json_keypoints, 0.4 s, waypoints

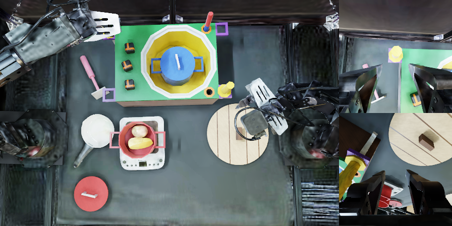R 76 -211 164, -9 44 -89, -84 -52 -17, 35. L 305 203 230, 48 1 -88, 6 -100 2, 43. Camera -1 0 851, 11 1 -99, 0 -100 -1
{"right": {"points": [86.7, -263.5, 270.9, 99.4, -196.7, 168.2, 53.0, -225.2, 158.9]}, "left": {"points": [246.6, 201.5, 335.0, 306.5, 171.8, 230.5, 302.7, 234.7, 229.4]}}

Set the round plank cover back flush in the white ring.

{"right": {"points": [74.3, -244.8, 248.3, 58.1, -199.0, 135.3, 37.7, -248.9, 130.9]}, "left": {"points": [246.3, 201.3, 338.6, 307.3, 170.4, 235.0, 303.7, 234.0, 233.5]}}
